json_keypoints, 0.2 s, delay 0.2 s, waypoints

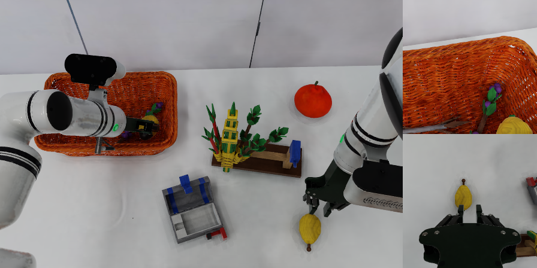R 323 -219 126, -20 11 -97, 19 98 8, 18. L 530 108 74, 44 -29 -85, -31 -94 16, 38. Camera 110 -6 764, 50 -1 -87, -2 -100 0
{"right": {"points": [346.8, -232.7, 242.6, 319.6, -237.9, 124.3, 326.7, -200.5, 127.2]}, "left": {"points": [476.2, 142.0, 175.6, 520.7, 80.1, 78.4, 538.5, 135.0, 69.2]}}

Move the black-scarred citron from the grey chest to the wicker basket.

{"right": {"points": [347.1, -232.6, 242.5, 319.9, -236.8, 124.3, 326.8, -200.7, 127.1]}, "left": {"points": [476.6, 141.3, 163.9, 527.0, 97.1, 63.9, 533.0, 115.8, 60.7]}}
